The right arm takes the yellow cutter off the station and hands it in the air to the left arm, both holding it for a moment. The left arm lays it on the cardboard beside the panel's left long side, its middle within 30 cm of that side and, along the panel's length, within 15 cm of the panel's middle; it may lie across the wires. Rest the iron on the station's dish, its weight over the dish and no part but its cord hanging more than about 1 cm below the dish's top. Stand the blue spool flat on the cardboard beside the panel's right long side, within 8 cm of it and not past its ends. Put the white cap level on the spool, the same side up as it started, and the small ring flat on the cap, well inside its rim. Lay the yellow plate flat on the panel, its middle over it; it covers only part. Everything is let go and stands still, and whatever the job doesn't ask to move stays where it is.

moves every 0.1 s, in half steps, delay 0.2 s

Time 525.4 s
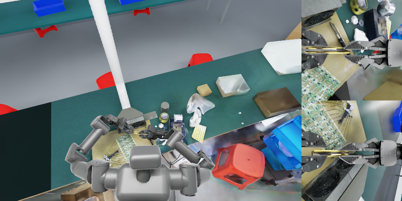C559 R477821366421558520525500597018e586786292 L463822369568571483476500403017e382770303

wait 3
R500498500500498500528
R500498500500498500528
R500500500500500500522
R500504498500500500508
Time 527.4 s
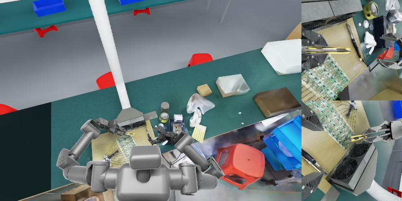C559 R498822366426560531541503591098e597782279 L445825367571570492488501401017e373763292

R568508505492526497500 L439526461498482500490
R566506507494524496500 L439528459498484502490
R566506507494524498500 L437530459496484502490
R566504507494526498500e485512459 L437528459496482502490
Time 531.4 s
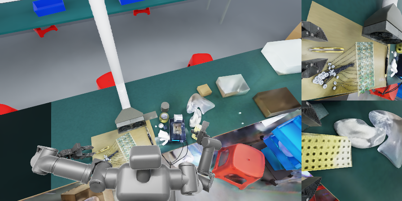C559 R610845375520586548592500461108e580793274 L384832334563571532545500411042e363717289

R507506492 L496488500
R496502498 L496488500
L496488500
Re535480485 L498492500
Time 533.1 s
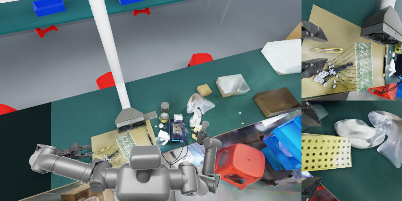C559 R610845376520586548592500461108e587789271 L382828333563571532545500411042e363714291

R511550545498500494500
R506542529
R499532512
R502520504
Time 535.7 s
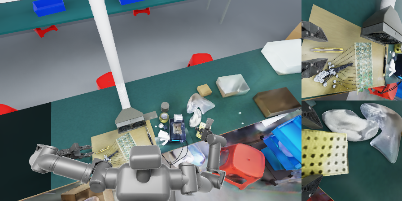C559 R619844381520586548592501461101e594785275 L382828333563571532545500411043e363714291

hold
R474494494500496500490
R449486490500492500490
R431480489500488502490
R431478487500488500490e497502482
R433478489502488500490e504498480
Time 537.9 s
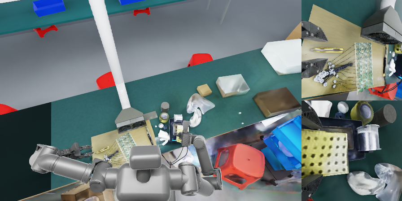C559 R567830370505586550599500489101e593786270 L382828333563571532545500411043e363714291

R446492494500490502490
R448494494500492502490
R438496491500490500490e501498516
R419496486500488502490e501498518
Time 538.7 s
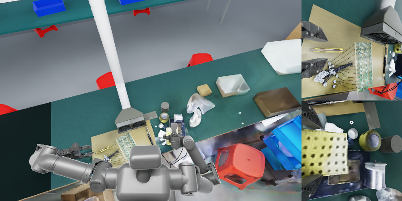C559 R544830365500587549600500501101e591787275 L382828333563571532545500411043e363714291

R448496492500492500490e504494522
R450496492502490500490
R439496489500488500490
R423496486500488500490
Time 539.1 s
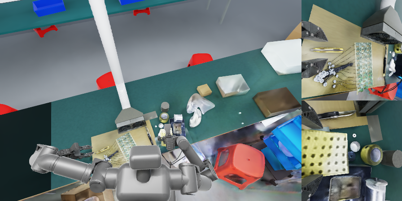C559 R532830363496587549600500508101e588788279 L382828333563571532545500411043e363714291

R448496492500492500490e494498528
R449500490500490502490e500494528
R440500491502488500490
R423500486500488500490
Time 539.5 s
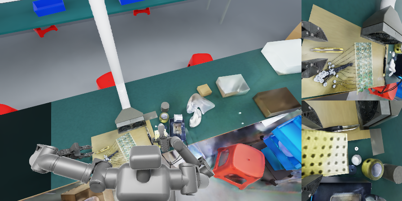C559 R520829360493587548599500514101e584790283 L382828333563571532545500411043e363714291

R449498490500492500490
R450502492500492500490
R438508491500490500490e478502528
R427510486500488500490
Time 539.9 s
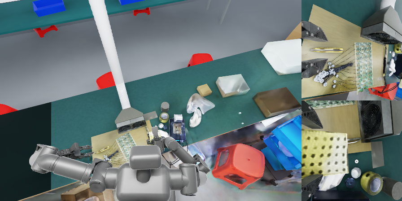C559 R509830358490587548598500521101e579791288 L382828333563571532545500411043e363714291

R450506492500492500490
R452510492500492500490
R442516492500490500490
R427520482500486502490
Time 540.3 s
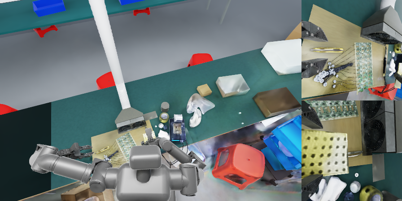C559 R497832356487588547596500527101e574792292 L382828333563571532545500411043e363714291

R453512490500492500490
R455514491498492500490e480496525
R442520492500490500490e476496528
R433524489502488500490
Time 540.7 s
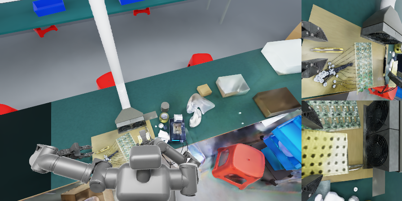C559 R486836353484588545594500533101e567794294 L382828333563571532545500411043e363714291

R455516489500492500490
R455516491498492500490
R442522492500490500490
R431526487500488500490e460496525
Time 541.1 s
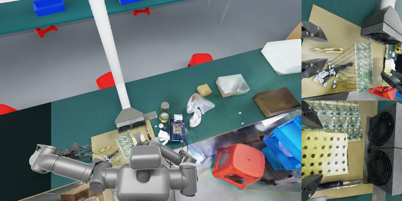C559 R475840351481588544592500539101e562794298 L382828333563571532545500411043e363714291

R457518489500492500490e478492524
R458514495502492498490
R444522492500490498490
R431526485498488500490
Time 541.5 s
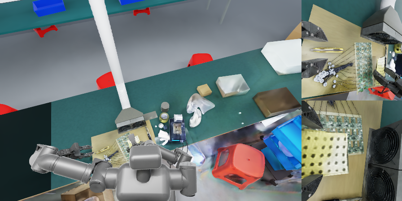C559 R465845349479588542590500544101e555793301 L382828333563571532545500411043e363714291

R456516493500492500490
R466528493500494500490
R462546495500494500490e477492516
R474542494e485492515
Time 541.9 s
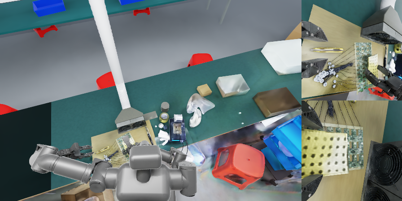C559 R454850347476588540587501550101e547793303 L382828333563571532545500411043e363714291

R494526502
R500512502502498500514
R500504500500498500507
R502500502500500500506
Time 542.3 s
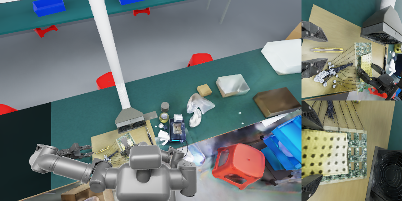C559 R450857346475588540585501552101e545792305 L382828333563571532545500411043e363714291

hold
hold
hold
hold
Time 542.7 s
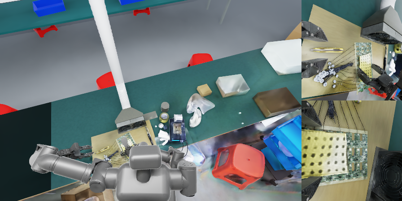C559 R450857346475588540585501553107e545792305 L382828333563571532545500411043e363714291

hold
R502472498
R502444494
R500436494
R502440494
R502466496
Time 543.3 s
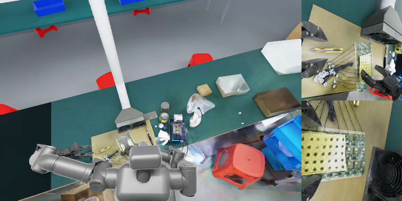C559 R451850345475588540585500552107e546792305 L382828333563571532545500411043e363714291

R498490500e503494512
Re503494512
hold
hold
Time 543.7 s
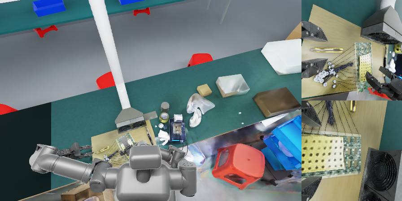C559 R451844345475588540585501552107e546791306 L382828333563571532545500411043e363714291

hold
hold
R520492505500502500460
R539482513500504498460
R558484524500508498460
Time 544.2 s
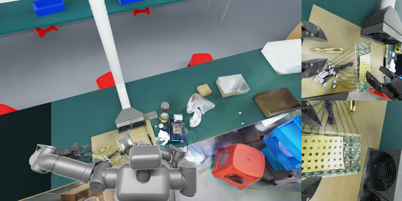C559 R452844345475588540585501552105e547791307 L382828333563571532545500411043e363714291

R564488529500508500461
R562492529500506500477e557486514
R560496527500506500487e557482514
R564496531502506500495
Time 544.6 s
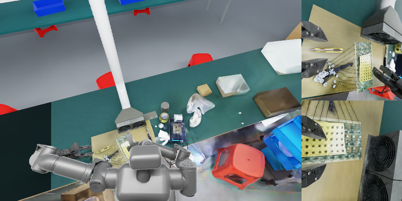C559 R463842349477589540588501548056e556790307 L382828333563571532545500411043e363714291

R562496527500508500500
R564496529500508500500
R566496529500508500500
R566498527500508498500
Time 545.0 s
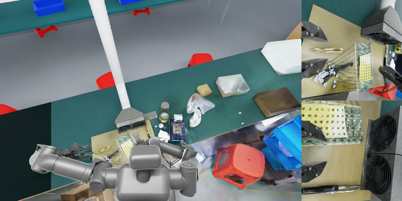C559 R475842354479589541590501544048e567787308 L382828333563571532545500411043e363714291

R558498522
R549498518500504500500
R543498517
R531498514500504500500
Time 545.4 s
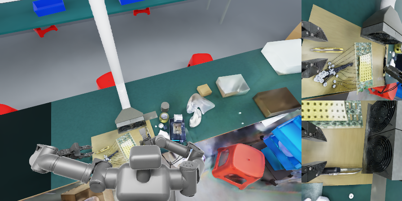C559 R488842359482589541591500540048e576784307 L382828333563571532545500411043e363714291

R525498510
R519498507
R517498507500502500500
R514498507
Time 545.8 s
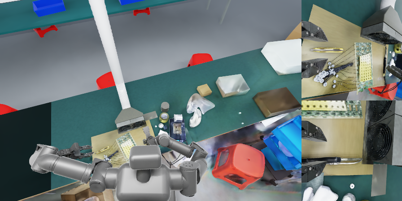C559 R494842361483589542592500538048e580782307 L382828333563571532545500411043e363714291

R512498505
R512498505500502500500
R512498505
R510498505
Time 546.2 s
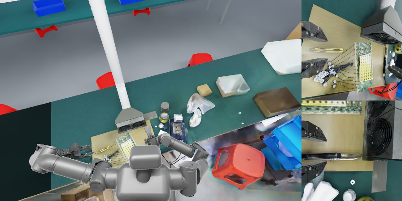C559 R497842363483589542593500537048e582781306 L382828333563571532545500411043e363714291

R506498502e512490505
Re508492505
hold
hold
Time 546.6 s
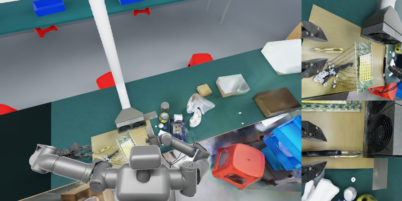C559 R499842363484589542593500537048e584780307 L382828333563571532545500411043e363714291

hold
R495516510
R493534519
R495546520500500500500
R495548516
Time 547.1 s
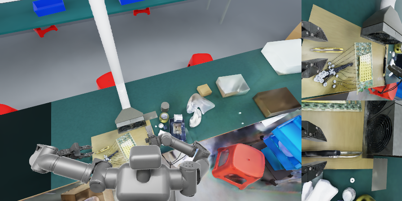C559 R498844364483589542593500537048e583780307 L382828333563571532545500411043e363714291

R500536506
R500524498
R498512498500500500461
R498506498500500500461
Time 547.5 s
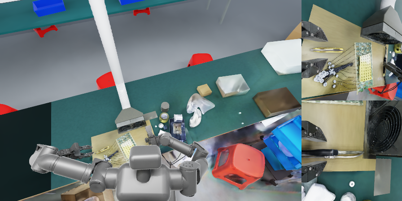C559 R498851367483589542593500537048e581781307 L382828333563571532545500411043e363714291

R498504498500500500471
R500502498500500500485
R500502500500500500485
R500502500500500500485
